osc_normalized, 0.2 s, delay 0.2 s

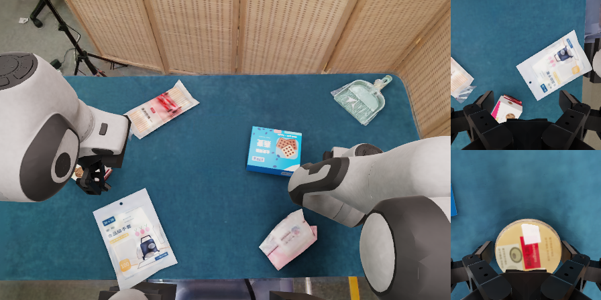R 374 -297 13, 0 0 -100, -13 -99 0, 85. L 329 259 307, -2 0 -100, -100 0 2, 85. Camera 140 -8 904, 38 3 -92, 7 -100 0

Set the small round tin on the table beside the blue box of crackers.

[0.000, 0.000, 0.000, 0.000, 0.000, 0.000, -1.00, 0.000, 0.000, 0.000, 0.000, 0.000, 0.000, -1.00]
